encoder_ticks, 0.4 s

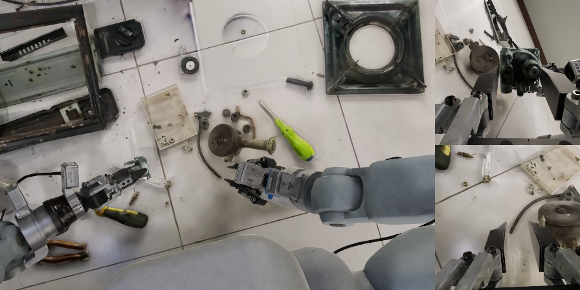R joints -35 34 -69 102 35 -5 14, 261 -86 97, 38 54 -75, 87 -48 10, 23. L joints 44 -40 51 -68 -94 -3 57, 304 87 163, 28 -95 -16, -38 -26 89, 39. Camera 100 -19 1474, 16 -4 -99, -25 -97 0
1649,2435,1264,3210,2443,1986,2211,23,2544,1591,2633,1277,975,2010,2699,39

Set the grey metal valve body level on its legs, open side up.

1690,2457,1249,3174,2318,2092,2139,60,2544,1591,2633,1277,975,2010,2699,0
